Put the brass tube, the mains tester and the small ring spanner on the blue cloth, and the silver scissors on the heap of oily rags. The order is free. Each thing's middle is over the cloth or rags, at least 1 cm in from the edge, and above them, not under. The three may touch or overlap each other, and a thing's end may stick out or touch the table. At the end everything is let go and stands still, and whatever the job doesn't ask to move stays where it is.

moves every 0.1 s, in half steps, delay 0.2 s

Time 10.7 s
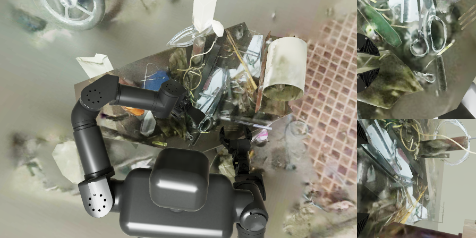C573 R569787338495530595600500505094e569762194 L509792343503600500430502429018e434692327

L528532448501526504500
L516534464499518504500
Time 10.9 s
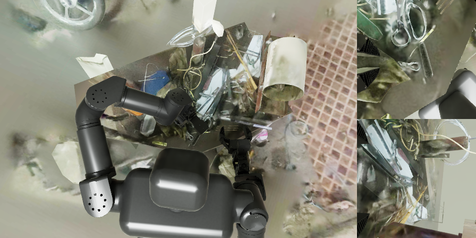C573 R569787338495530595600500505094e569762194 L513794335502600500422501437018e439693328

L510528476501514502500e512530505
L505516490500506500500e499524504
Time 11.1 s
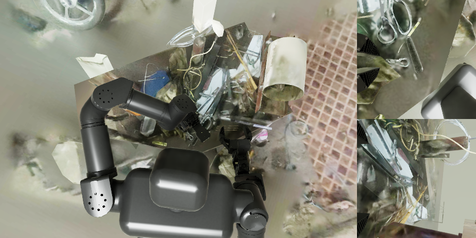C573 R569787338495530595600500505094e569762194 L515798331500600500417500444018e442695328

L502506491
hold
